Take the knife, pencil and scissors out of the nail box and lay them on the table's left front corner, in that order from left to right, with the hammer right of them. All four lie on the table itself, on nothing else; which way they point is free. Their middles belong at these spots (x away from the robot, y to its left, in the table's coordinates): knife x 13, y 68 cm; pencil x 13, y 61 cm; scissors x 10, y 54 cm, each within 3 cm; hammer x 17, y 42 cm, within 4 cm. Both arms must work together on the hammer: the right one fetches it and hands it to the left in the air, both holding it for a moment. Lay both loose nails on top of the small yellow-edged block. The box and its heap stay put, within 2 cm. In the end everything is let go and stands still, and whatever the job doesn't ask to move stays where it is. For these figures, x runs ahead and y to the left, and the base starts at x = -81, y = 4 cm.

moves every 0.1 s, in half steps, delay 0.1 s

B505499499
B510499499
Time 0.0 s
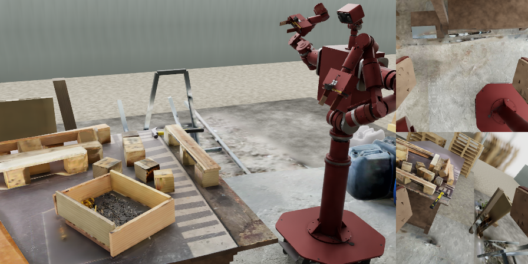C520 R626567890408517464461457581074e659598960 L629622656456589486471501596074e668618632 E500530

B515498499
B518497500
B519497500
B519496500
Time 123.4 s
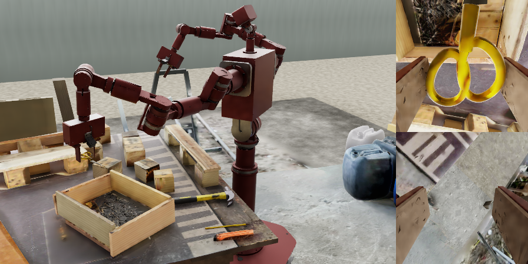C520 R444630843452585478419466548046e543576889 L397648593491599508433500426050e466606607 E500530

hold
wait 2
L502504499500502500490e502502499
L512510498502510499490e510508493
L525518496502522499490e519516485
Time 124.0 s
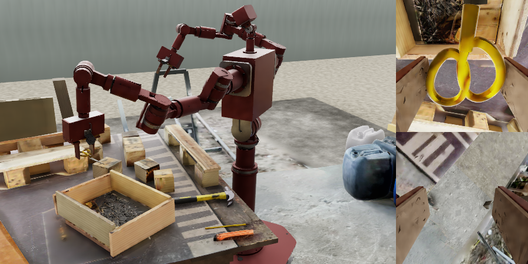C520 R444630844452585478419466548046e543576889 L398649593491599509430500428050e467607606 E500530

L539524493502530499490e532524479
L553528488500536500490e542530473
L564528484500542500490e551532468
L574526481500548500490e558530469
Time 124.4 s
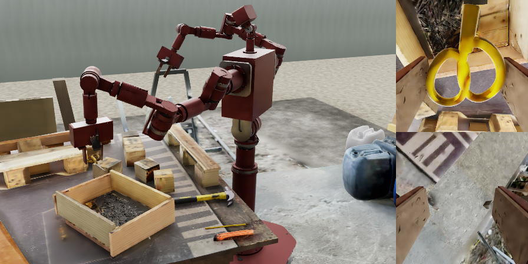C520 R444630844452585478419466548046e543576889 L409654591494599511413501451050e475612601 E500530

L579520478499550503490e567526469
L588514474496552502490e575520467
L596506472494552501490e580514471
L597498473494550501490e582510475
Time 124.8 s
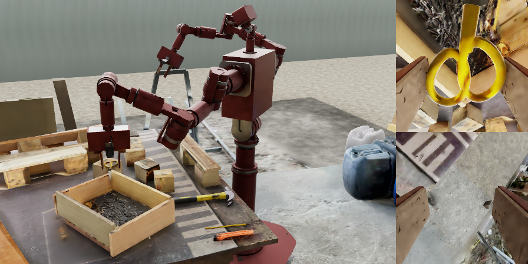C520 R444630844452585478419466548046e543576889 L427657586497599511401498489050e489616595 E500530

L594490473492548502490e581502477
L589484475489546501490e579496483
L584482478490542498490e572492487
L572482482490536498490e562490492
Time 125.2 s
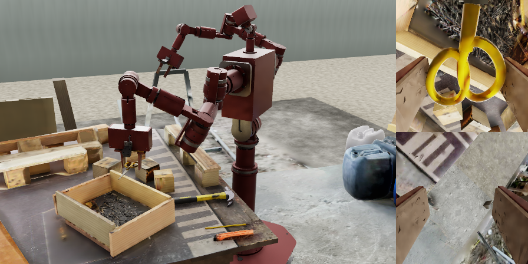C520 R444630844452585478419466548046e543576889 L445654581499600505403498525050e505616591 E500530

L559482487491530500490e552492495
L544484490493522499490e539492497
L525492496496512497490e520494499
L511498499e507498501
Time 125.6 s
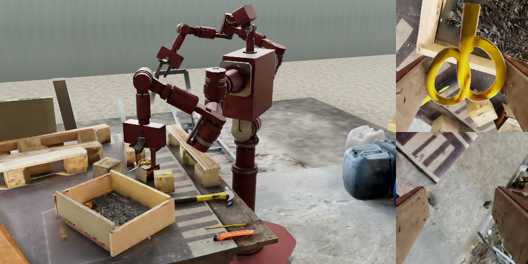C520 R444630843452585478419466548046e543576889 L455651579500600500409500541050e514615590 E500530

L502500499
hold
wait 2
L505500497e507502501
L521504484496502502490e523504501
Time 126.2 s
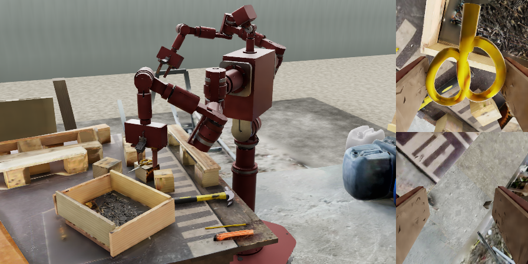C520 R444630843452585478419466548046e543576889 L456651579501600500409500542050e516615590 E500530

L544512468494506501490e547510503
L568522457493508499490e564518505
L588532453492510498490e581526511
L604544456492512498490e592532519
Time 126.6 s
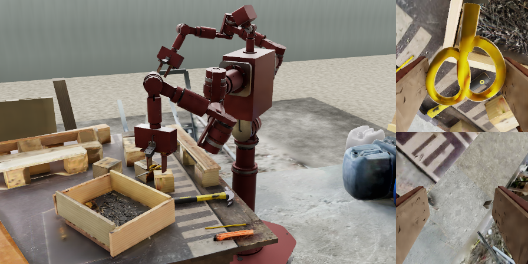C520 R444630844452585479419466548046e543576889 L469655571501600495413504549050e528619592 E500530

L618556462494514494490e602542530
L629570474498518492490e606550541
L632582493501520493490e606558555
L632592514504520491490e603562565
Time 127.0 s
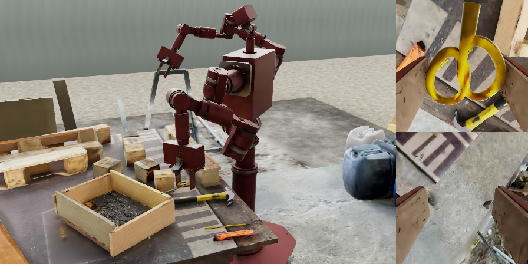C520 R444630844452585478419466548046e543576889 L496670565505600492421509561050e548628600 E500530

L622598533509522491490e591562574
L613602551512524493490e583564583
L597598564513526495490e571562587
L576588571514524497490e555554582
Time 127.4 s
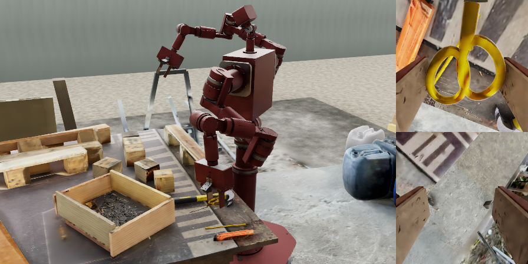C520 R444630844452585478419466548046e543576889 L520691575510599498436508576050e566640616 E500530

L561578572512520498490e542544575
L545562564511518499490e533534566
L529544550510514502490e521524548
L515528533507508501490e510516528
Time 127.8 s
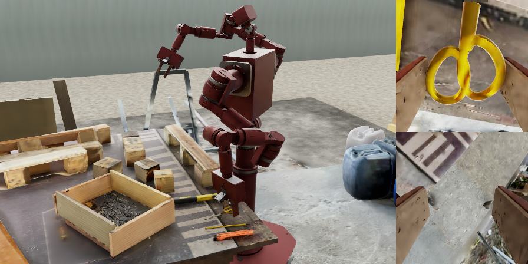C520 R444630843452585478419466548046e543576889 L530704589511599506447501585050e574648629 E500530

L507510512e503506510
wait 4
L500502500
L500504500
L500504500
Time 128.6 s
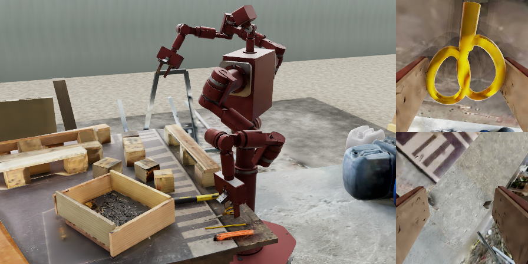C520 R444630843452585478419466548046e543576889 L531706590511599507448500586050e575650631 E500530

L500504500
L500504500e492516506
L500504500e490518507
L498504501
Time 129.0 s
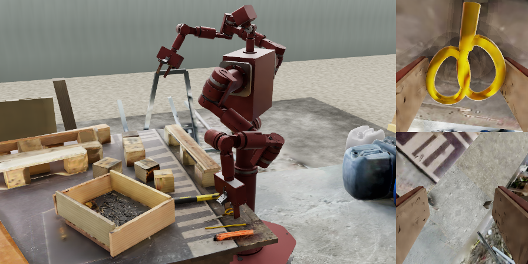C520 R444630843452585478419466548046e543576889 L531707590511599507448500586050e574652632 E500530

L498504501
L500504500
L500504500
hold
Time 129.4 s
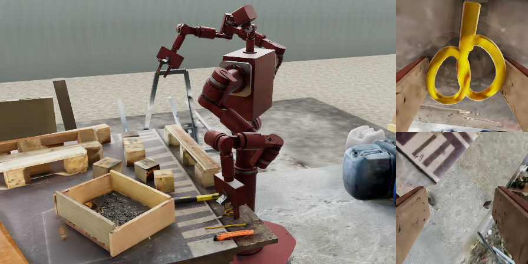C520 R444630843452585478419466548046e543576889 L531707590511599507448500586050e573653633 E500530

L500504500e491516505
Le489518506
L500500500
hold
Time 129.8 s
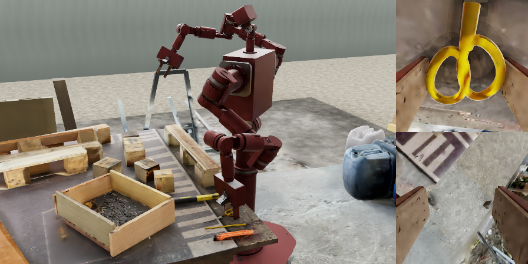C520 R444630844452585478419466548046e543576889 L531708590511599507449500586050e572655633 E500530

L500498500
L500496500
hold
hold
hold
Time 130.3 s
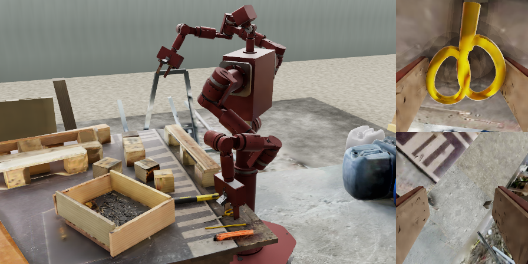C520 R444630844452585478419466548046e543576889 L531708590511599507449500586050e572655633 E500530

L500500500500500500514
L500500500500500500511
L500500500500500500506
hold
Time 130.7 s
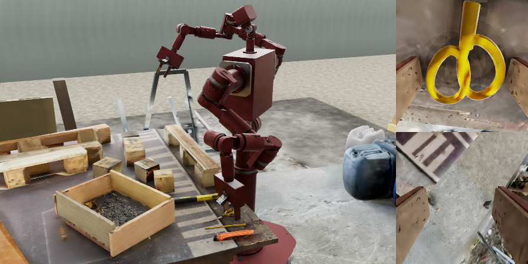C520 R444630844452585478419466548046e543576889 L531708590511599507449500586062e572655633 E500530

hold
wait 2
L500488500
L500476500
L500458500
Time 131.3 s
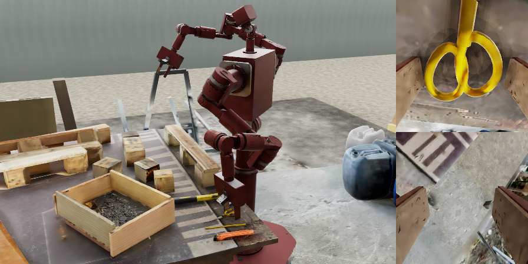C520 R444630844452585478419466548046e543576889 L531706591511599507448499585062e572654632 E500530

L500444500e492492481
L500430500500500500460e490486473
L499420498500500500460
L501414497499502498483
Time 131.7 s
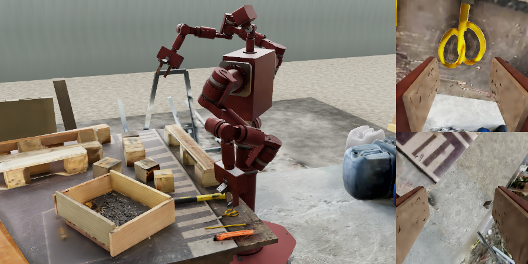C520 R444630844452585478419466548046e543576889 L531691591511599508448499585026e571650627 E500530

L500414500499502498494
L500414500
L499414498
L499450498
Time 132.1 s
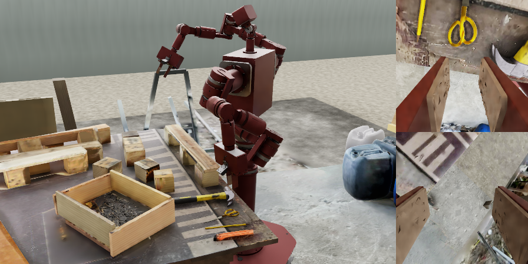C520 R444630844452585478419466548046e543576889 L531673591511599507448500585021e571642620 E500530

L500488500e507482496
Le508492502
hold
hold
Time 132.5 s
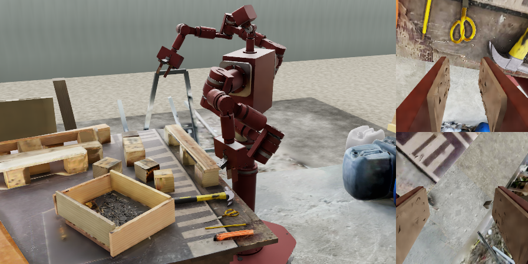C520 R444630844452585478419466548046e543576889 L530671590511599507449500586021e571638618 E500530

hold
L493498495501502502500e497498495
L473496483500512504500e483492482
L446494467501524506500e467486463
L417492454502534508500e447478447
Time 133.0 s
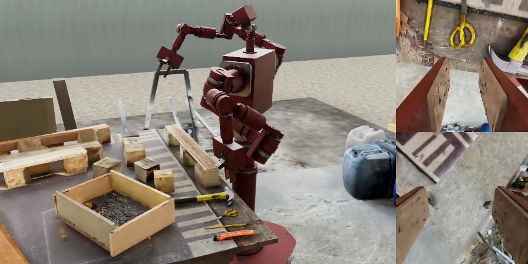C520 R444630843452585478419466548046e543576889 L525670587509599507456498590021e566637614 E500530

L392490446503544510500e430470435
L374490445503550510500e414466432
L354490450503554510500e397462432
L337490457502560508500e383458437
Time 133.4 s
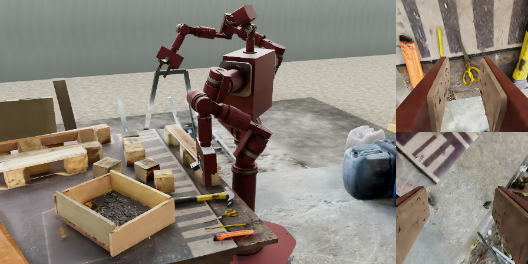C520 R443630843452585478419466547046e542576889 L499668575503600507492493599021e550630601 E500530

L331492467499562507500e373456447
L324496479499562507500e366458460
L325500493498562505500e362460473
L333504504496558505500e365464487
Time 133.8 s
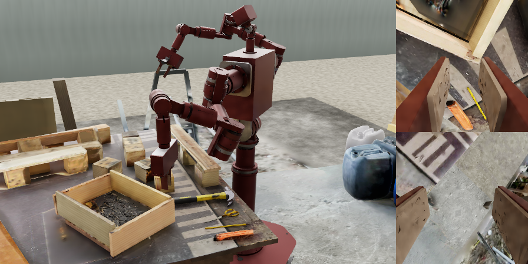C520 R443630843452585478419466547046e542576889 L462668570501600506539494592021e523622592 E500530

L345508514495554503500e371468500
L359510520495550503500e381474510
L380510525496544502500e397480515
L407510524496534500500e417484519
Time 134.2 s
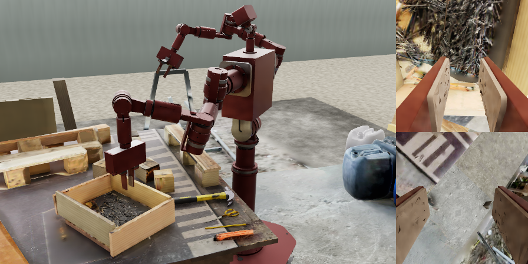C520 R444630843452585478419466547046e543576889 L432669573500600502570498571020e499616592 E500530

L430510521496526500500e439488516
L459506513497514499500e465494511
L487502505e487498505
hold
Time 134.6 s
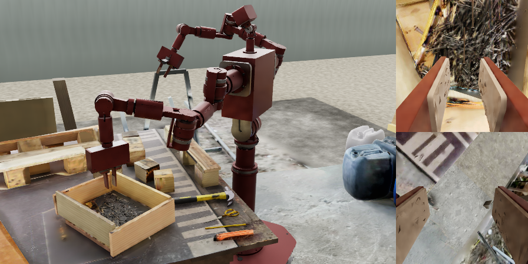C520 R444630844452585479419466548046e543576889 L422671577500600500579500562020e488614595 E500530

hold
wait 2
L497512499e502500499
L495542498500502500500e505498497
L495576498e512496496
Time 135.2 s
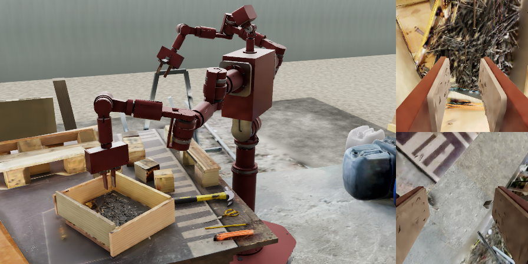C520 R444630844452585478419466548046e543576889 L421675577500600500579500561020e489614595 E500530

L503598496e513494495
L513604495500498500500e515494494
L520588494500496500500e513496495
L517556493e508498498
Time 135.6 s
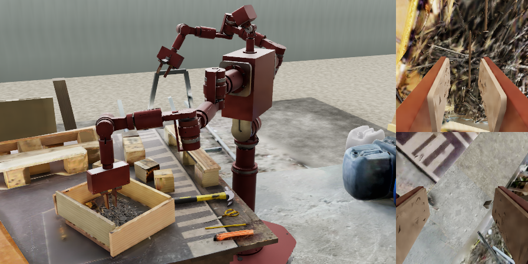C520 R444630844452585478419466548046e543576889 L422695576500600500579500562020e490613594 E500530

L508520498e504500498
L502504499
hold
hold
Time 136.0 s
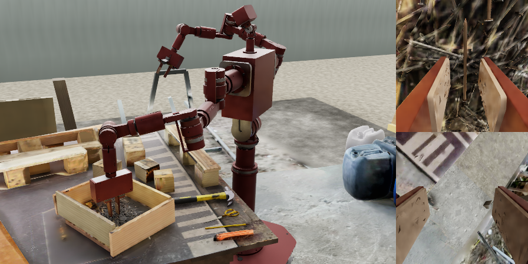C520 R444630844452585478419466548046e543576889 L424698575501600499578500562020e491613594 E500530

hold
L500502500
L500504500
L500506500
L502506499
L502504499
L500504500
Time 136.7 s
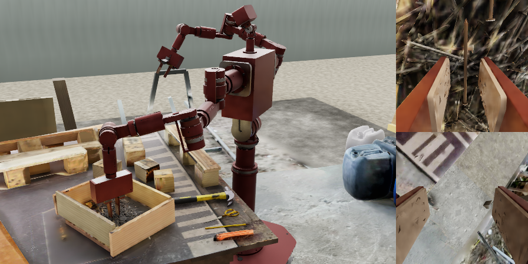C520 R444630844452585478419466548046e543576889 L424699575500600499578500562020e491613594 E500530

hold
L500504500
L500504500
L500504500
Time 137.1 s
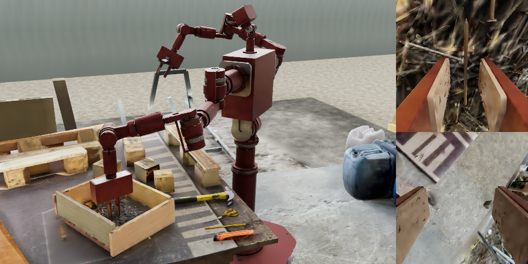C520 R444630844452585478419466548046e543576889 L424700575500600500578500562020e491613594 E500530

L500504500
L500500500
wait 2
L500498500
L502496499
hold
L500498500500500500480
L500500500500500500480
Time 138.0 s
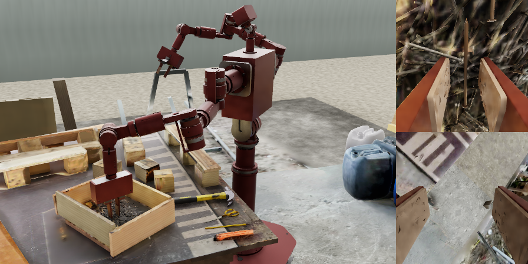C520 R444630844452585478419466548046e543576889 L424699575500600500578500562003e491613594 E500530

hold
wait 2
L500488500
L500476500
L500458500
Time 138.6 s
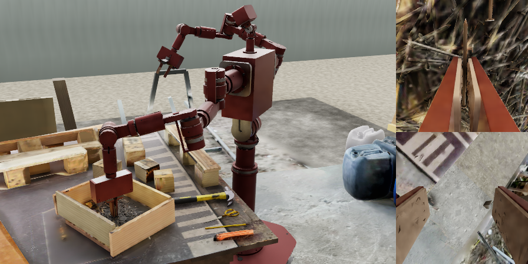C520 R444630844452585478419466548046e543576889 L424697575500600499578500562003e492613594 E500530

L500442500
L502426499
L502416499
L500412500
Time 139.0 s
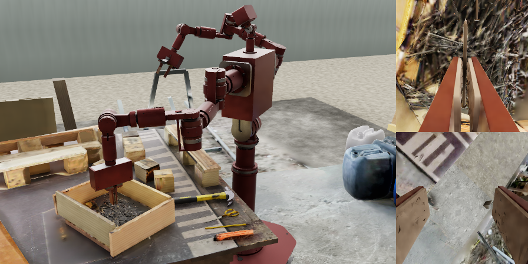C520 R444630844452585478419466548046e543576889 L425682575501600500578500562003e492613594 E500530

L498412501
L498450501
L498488501
hold
